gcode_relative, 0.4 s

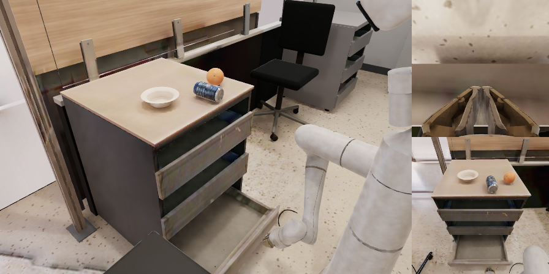R 369 -98 113, 57 -2 -82, 4 100 0, 0. Camera 66 770 1313, 51 -66 -56, -79 -61 0

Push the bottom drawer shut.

G91 G1 X1.5 Y0.4 Z0.0 A0.1 B-0.1 C-0.1 S0.0
